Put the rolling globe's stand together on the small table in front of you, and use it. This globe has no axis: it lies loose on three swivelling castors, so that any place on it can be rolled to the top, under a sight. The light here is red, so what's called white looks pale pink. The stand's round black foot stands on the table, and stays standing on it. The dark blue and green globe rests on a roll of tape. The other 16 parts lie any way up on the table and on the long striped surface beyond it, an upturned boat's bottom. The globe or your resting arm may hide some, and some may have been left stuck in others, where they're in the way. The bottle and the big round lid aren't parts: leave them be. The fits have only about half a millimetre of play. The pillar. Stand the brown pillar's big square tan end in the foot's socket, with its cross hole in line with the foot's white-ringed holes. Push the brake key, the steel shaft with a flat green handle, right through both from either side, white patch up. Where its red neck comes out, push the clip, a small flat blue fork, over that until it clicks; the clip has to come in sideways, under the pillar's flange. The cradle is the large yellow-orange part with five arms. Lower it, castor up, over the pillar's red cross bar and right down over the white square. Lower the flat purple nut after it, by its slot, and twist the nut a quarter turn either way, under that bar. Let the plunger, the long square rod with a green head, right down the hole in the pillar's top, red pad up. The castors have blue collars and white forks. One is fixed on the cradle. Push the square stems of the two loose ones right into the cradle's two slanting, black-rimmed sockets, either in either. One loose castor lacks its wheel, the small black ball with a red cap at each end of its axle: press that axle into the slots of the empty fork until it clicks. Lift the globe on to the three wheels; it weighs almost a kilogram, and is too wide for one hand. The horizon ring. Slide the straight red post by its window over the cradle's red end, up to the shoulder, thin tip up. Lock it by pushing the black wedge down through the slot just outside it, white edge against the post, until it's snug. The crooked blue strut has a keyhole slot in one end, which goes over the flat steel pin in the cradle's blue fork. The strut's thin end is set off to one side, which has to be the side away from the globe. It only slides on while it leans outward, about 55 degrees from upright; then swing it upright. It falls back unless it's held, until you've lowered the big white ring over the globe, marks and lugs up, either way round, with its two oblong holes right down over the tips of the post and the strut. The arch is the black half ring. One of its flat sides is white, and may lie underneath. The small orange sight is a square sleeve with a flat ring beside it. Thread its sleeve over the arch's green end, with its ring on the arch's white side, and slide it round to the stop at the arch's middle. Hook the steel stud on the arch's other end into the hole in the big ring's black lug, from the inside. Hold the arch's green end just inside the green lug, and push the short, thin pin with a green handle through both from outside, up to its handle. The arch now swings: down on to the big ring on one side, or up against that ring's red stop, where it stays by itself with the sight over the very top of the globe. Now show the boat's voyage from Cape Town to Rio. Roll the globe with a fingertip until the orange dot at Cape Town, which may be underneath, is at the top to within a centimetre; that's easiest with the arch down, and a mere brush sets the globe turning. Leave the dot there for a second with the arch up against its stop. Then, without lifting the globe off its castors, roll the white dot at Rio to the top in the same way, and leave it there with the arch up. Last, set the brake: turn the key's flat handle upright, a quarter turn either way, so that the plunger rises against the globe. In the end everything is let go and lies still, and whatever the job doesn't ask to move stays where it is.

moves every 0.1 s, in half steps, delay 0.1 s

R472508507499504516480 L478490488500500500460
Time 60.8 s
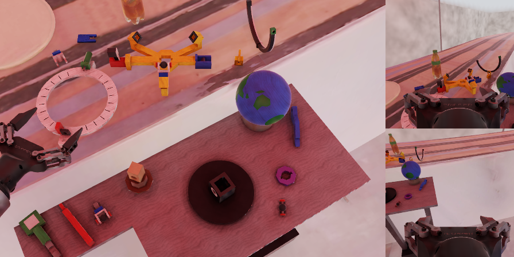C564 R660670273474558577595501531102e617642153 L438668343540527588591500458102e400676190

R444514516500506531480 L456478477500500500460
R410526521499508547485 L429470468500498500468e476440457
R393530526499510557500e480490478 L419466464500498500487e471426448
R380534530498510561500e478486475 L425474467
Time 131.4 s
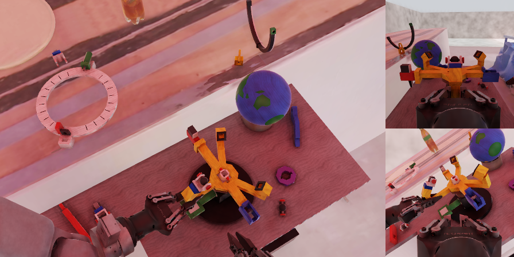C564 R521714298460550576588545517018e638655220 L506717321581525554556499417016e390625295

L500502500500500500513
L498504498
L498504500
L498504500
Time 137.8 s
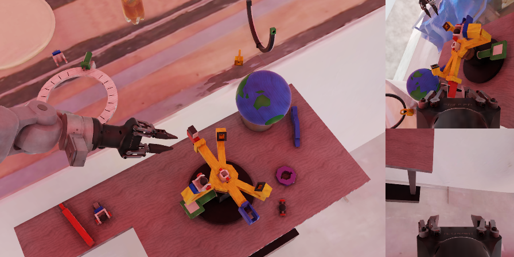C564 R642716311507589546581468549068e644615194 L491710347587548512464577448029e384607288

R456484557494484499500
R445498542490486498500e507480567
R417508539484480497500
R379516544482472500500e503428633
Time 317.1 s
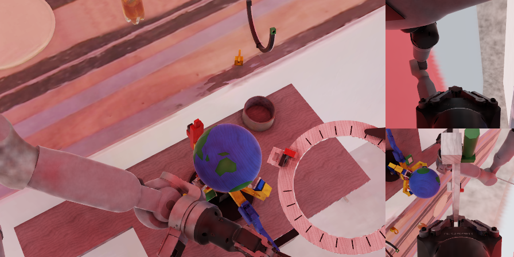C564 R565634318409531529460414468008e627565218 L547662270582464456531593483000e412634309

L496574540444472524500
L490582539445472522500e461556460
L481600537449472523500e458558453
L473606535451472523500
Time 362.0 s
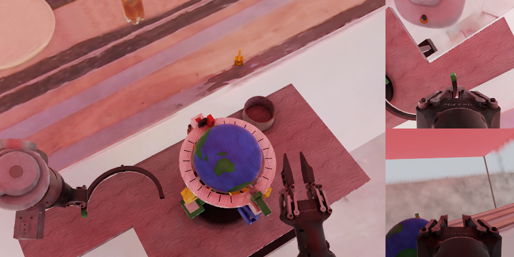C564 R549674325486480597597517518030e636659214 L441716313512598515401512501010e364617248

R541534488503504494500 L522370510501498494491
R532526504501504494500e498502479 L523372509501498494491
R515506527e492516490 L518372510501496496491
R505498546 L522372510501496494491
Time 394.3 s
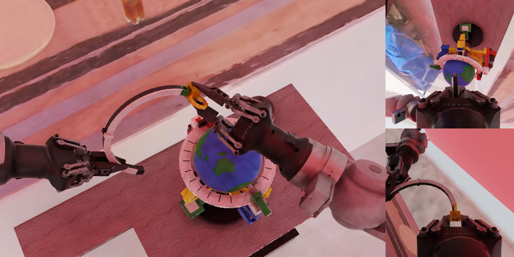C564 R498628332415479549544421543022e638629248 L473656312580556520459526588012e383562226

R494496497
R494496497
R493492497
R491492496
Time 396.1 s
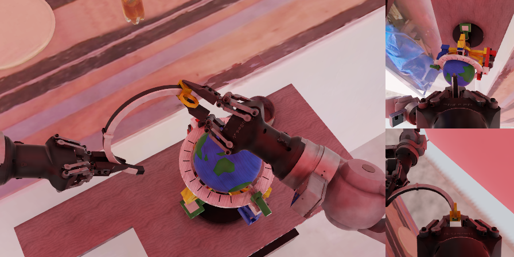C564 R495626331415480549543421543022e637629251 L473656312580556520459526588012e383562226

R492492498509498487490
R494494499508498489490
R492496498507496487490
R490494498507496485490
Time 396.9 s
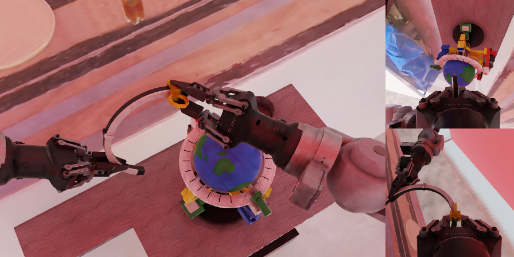C564 R491624330410493543525411538022e636622253 L473656312580556520460526588012e383562226

R491494496507496487490e497496506
R491494496507496487490
R490496498507496487490
R489496496507496487490
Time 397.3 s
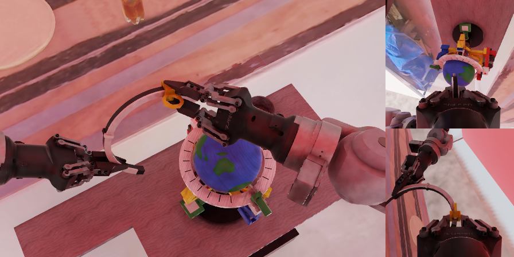C564 R489624329409500541516407534022e636620254 L473656312580556520460526588012e383562226

R489496496507496487490
R489496496507496487490
R489496496507496487490
R490496498507496487490
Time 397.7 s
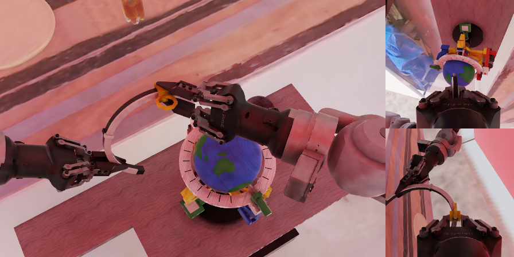C564 R487623328408506539507405531022e635617256 L473656312580556520460526588012e383562226

R491496496509496487490
R489498496509496487490e493494513
R489498496507496487490e491494513
R489498496507496487490
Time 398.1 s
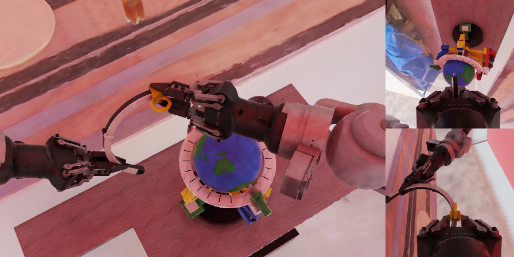C564 R484623327408513536496404526022e633614258 L473656312580556520460526588012e383562226

R489498496507496487490
R489498496507496487490
R489498496507496487490
R491498496507496487490
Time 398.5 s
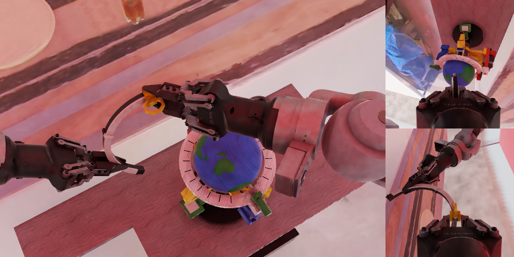C564 R482623326408520535487403522022e632611260 L473656312580556520460526588012e383562226

R491498496507496487490
R489500496507496487490
R489500496507496487490
R489500496507496487490e487492516
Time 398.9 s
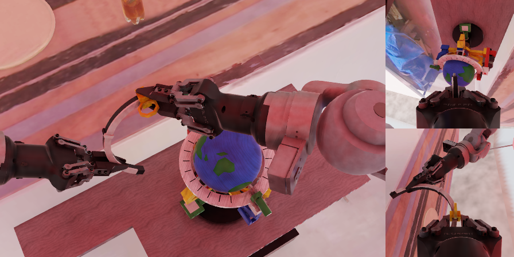C564 R480624325410527533478404518022e630607263 L473656312580556520460526588012e383562226

R489500496507496487490e487492516
R489500496506496489490
R489500496506496489490
R491502496507496487490
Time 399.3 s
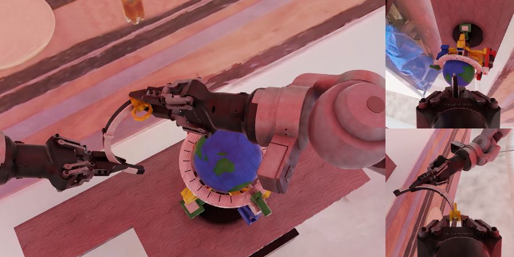C564 R478624324412534532468406513022e627605266 L473656312580556520459526588012e383562226

R491502496507496487490
R489502494507496487490
R489502494507496487490
R489504494507494487490
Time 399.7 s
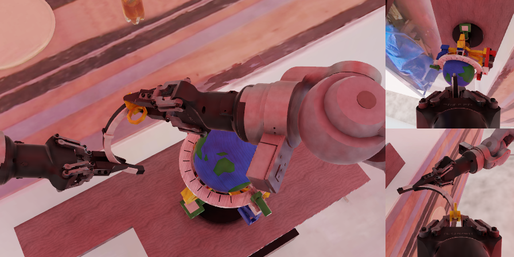C564 R476625323415542531458409507022e624600268 L473656312580556520459526588012e383562226

R489504494507494487490
R489504494507496487490
R489504494507496487490e483490515
R489504494507496487490e483492515
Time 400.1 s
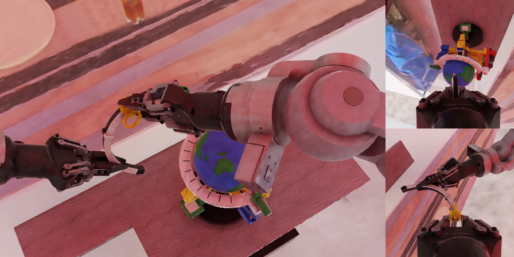C564 R475626322418549531449414502022e621596270 L473656312580556520459526588012e383562226

R489504494504496489490
R489504494504496489490
R491504494507494487490
R491506494507494487490
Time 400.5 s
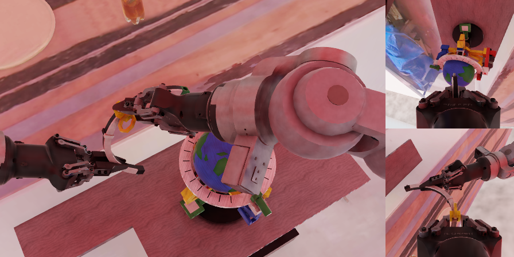C564 R473627321422555531442419497022e617593273 L473656312580556520459526588012e383562226

R491506494507496487490
R489506494507496487490
R489506494507496487490
R489506494507494487490
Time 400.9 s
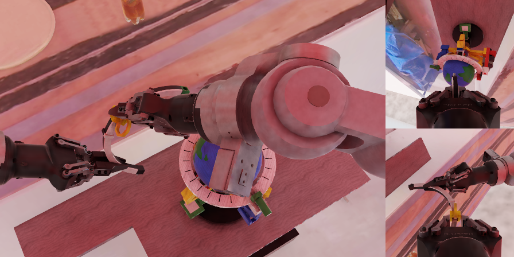C564 R471629320427561531434425492022e613588275 L473656312580556520459526588012e383562226

R491506494507494487490
R491506494504496489490e479490512
R491508494505496487490e477490512
R491508492507496487490
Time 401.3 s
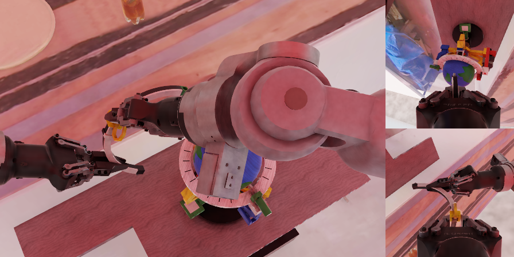C564 R470630319431565532429431488022e609585276 L473656312580556520459526588012e383562226

R491508494507496487490
R493508495506494489490
R491508492504494489490
R493508493505496487490
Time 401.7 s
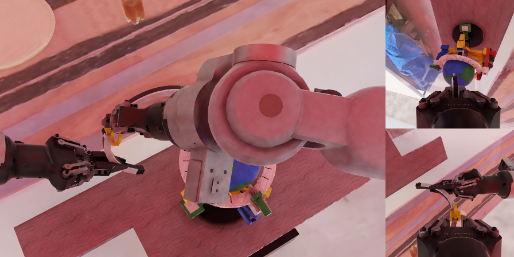C564 R469632318437570533423438483022e605582278 L473656312580556520459526588012e383562226

R491510492507496487490
R493508493504496491490
R495504495
R496502497
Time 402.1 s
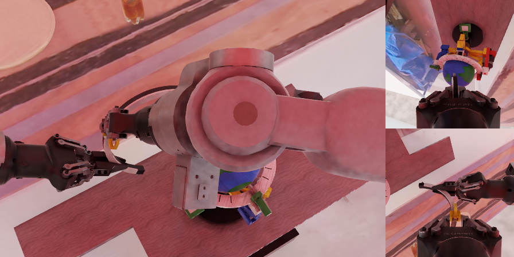C564 R468633317442574535419446479022e600578279 L473656312580556520459526588012e383562226

R496500497
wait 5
R498500498500498500514
R498500498500498500511
R498500498500500502509
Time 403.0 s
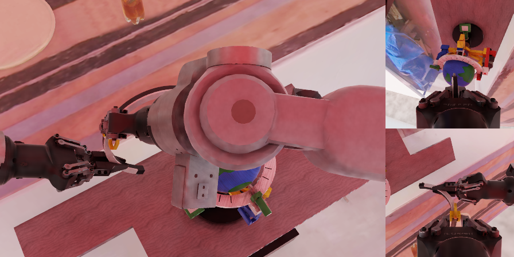C564 R468633317442574534418446479022e600577279 L473656312580556520459526588012e383562226

hold
R504502503
R503500505
R503500505
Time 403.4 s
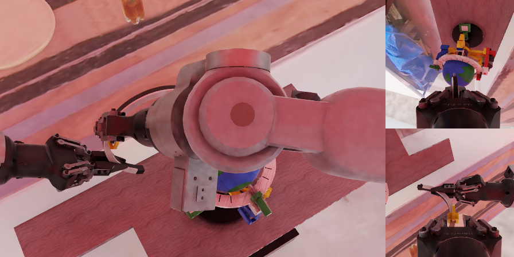C564 R467633316441574534419446478031e600577278 L473656312580556520459526588012e383562226

R503502505
R503502505
R503502505
R503502505
R503502505
R503500505
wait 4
R518482491
R534462482
R541446475 L504498503502504502490
R542446474 L509498508503510507490
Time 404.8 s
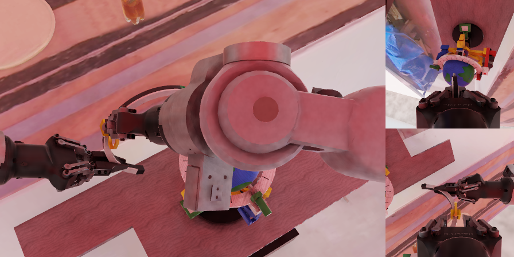C564 R472629315442574534419446479031e604577276 L473656312580557520460526588012e383562227

R541468477496504509500e550524475 L517496518508520512490
R538490481493510517500e557546479 L523494527511526516490
R543526480483516525500 L528492534513534519490
R541540477479518533500 L532490537514538521490
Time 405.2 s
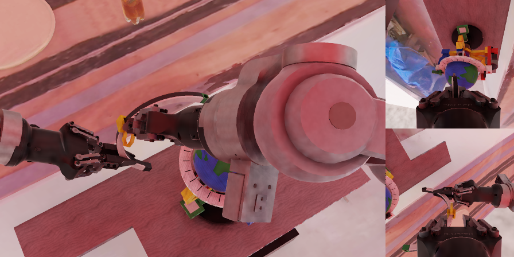C564 R481624311438570534423438486031e615583269 L478656314577563510472518594012e382564236

R551560477474522540500 L534492543516538521490
R558570477469526545500 L536494544516540521490
R562576473466528548500e591636401 L537500542516540523490
R560576473468528549500e578632383 L536502544516540523490
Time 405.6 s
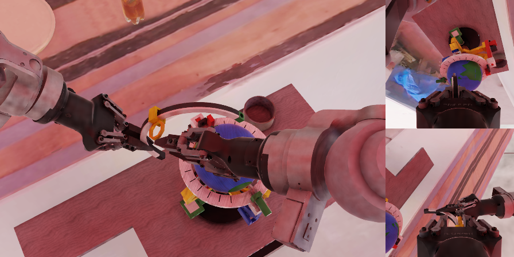C564 R489632309426557534441420507031e630599259 L484655320568573497495508600012e385563252

R560576473468528549500 L537508542516542523490
R560574473466528548500 L536510544516542523490
R562576473466528548500 L538516544516542523490
R562576475467528546500 L538520544516540521490
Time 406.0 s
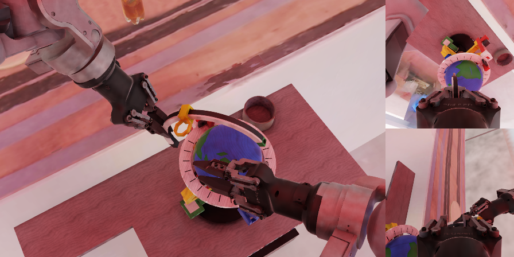C564 R501645306416536540477409534031e644621233 L491657327552584487525500597012e403555270

R562578475464528548500 L539526542516540521490
R561576477466530548500 L539528542516540523490
R563580480464530548500 L541532541516542523490
R563580480464528548500 L541536543516542523490
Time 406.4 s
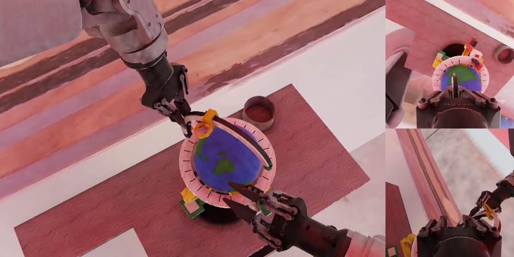C564 R515660301417513553523420555031e646624208 L499664335530594484556497583012e425552284

R565580482467530546500 L537536540514538521490
R565582482467530546500 L535534537513536519490e571524542
R563582480464528548500 L531528530511530516490e550528538
R563580482466528548500 L530524524510526512490
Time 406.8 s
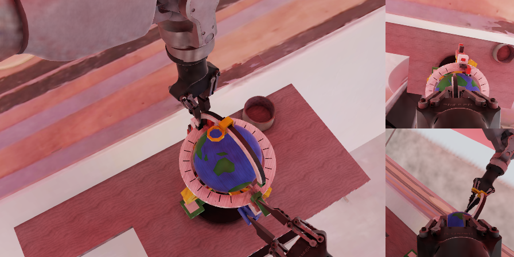C564 R527671299425500567555443562031e645624203 L505671341512598486575500566012e441554291

R554570484472524541500e497536504 L521514518507518507490
R546566484473520535500e496536501 L514510513503510505490
R536546491480518529500 L506502509e486520518
R526536491486514522500 L504500503e474520517
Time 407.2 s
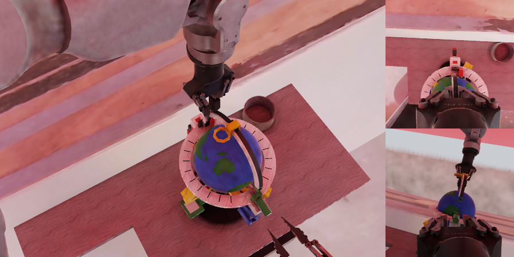C564 R539686295441494580580480557031e645630204 L509675345504599490583503556012e448558296

R511518494492506511500 L504498503
R502508498
hold
hold
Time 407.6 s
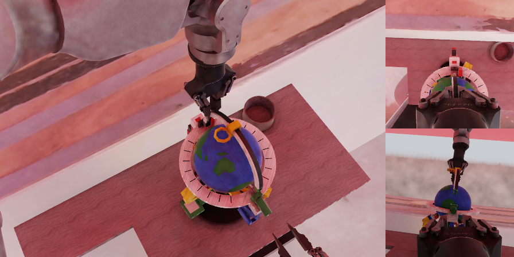C564 R541689294445495583583488555031e644633205 L509675345504599490583503555012e445560298

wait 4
R487498516504502503500
R476496528504504503500
R477496522
R484496519502502502500
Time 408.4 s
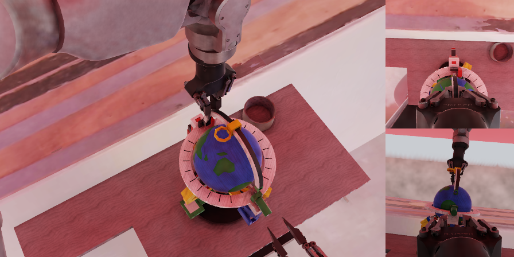C564 R539689297446493584584489553031e644636207 L509675345504599490583502555012e445560298

R486496522
R486496520
R491498517
R491498513502500500500
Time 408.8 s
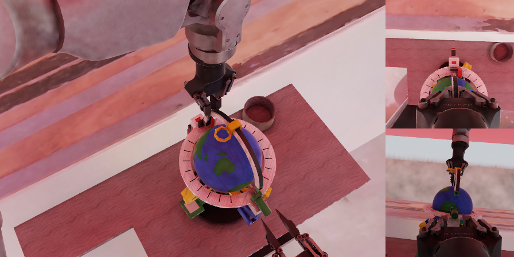C564 R536688301447492584584489552031e643640210 L509675345504599490583502555012e445560298

R494498511e496516499
R494498511e497514495
R494502509
R494500509
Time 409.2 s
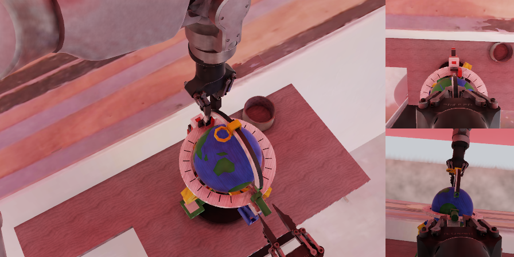C564 R535688303447491584584489552031e643642211 L509675345504599490583502555012e445560298

R495502507
R497500506500500500469
R500500502500500500469
R500500502502500500479
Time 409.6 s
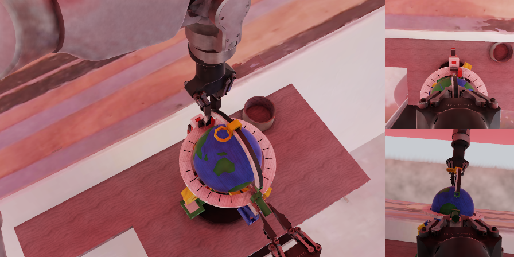C564 R534688304447491584584489552022e642643211 L509675345504599490583502555012e445560298

R500500502502500500486
R500500500500500500486
R500500500500500500486
hold
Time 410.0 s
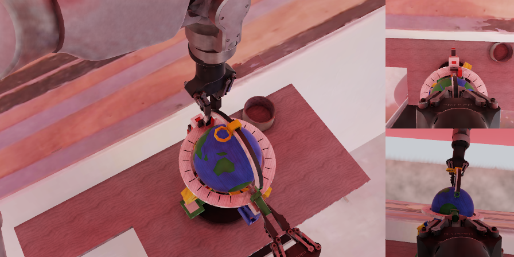C564 R534688305447491584584489552015e642643212 L509675345504599490583502555012e445560298

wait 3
R503498496494500497490
R503498494491500494490
R505498493491500494490
R506498491494500497490
R506498491
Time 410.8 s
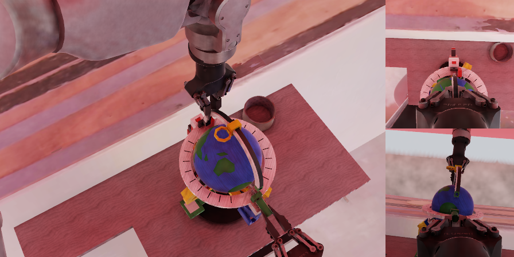C564 R535688304446497584584489553015e643640210 L509675345504599490583502555012e445560298

R504500491
R502500490
R504500491
R504500489
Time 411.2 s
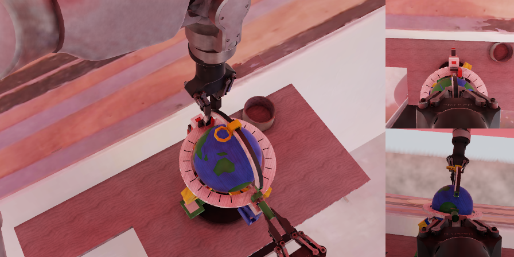C564 R536688303447497584584489553015e644638208 L509675345504599490583502555012e445560298

R504500489
R502500492
R501500496
hold
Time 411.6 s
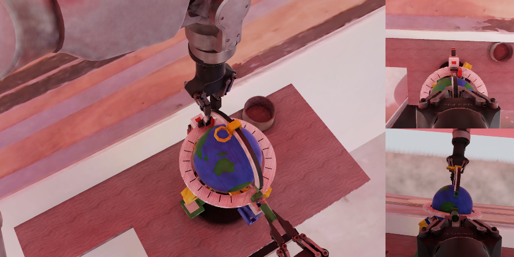C564 R536688302447497584584489553015e644637208 L509675345504599490583502555012e445560298

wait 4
L500510498
L500518500502500498490
L498516498
L497516493e483516513
L499516496e482522517
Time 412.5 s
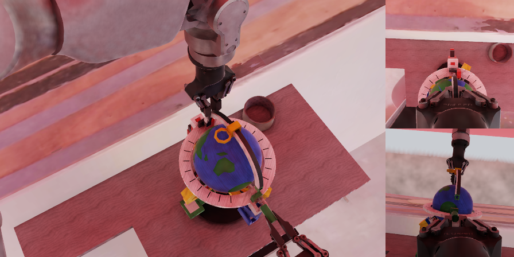C564 R536688301446497584584489553015e644637208 L509677346505600492583501555012e444561298

L500518492
L501510494
L500514492
L500520492
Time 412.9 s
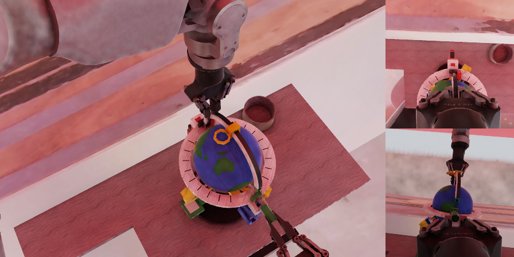C564 R536687301447497584584489553015e644637208 L509679346505600492583500556012e442563300

L500522492e489520514
L500520490e489520514
L498520487
L498520489
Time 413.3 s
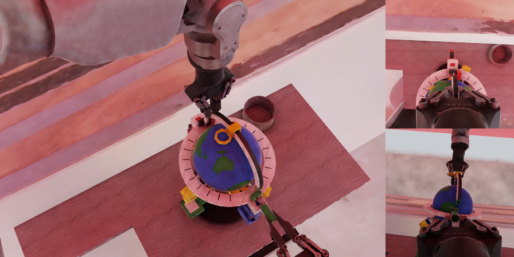C564 R536687301447497584584489553015e644637208 L509679346505600492583500556012e440565301

L498518489
L498518489
L498518489
L498518489
L498518489
L498520491494502501490
L497520493492504500490
L496520497492504498490
L496520499494504499490
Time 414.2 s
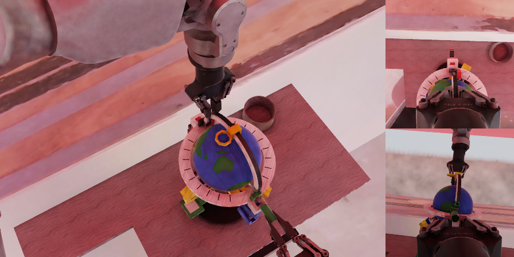C564 R536687301446497584584489553015e644637208 L510679346506599489584501554012e441566302

L500500500500500500490
L500500500500500500490
L498500498
hold
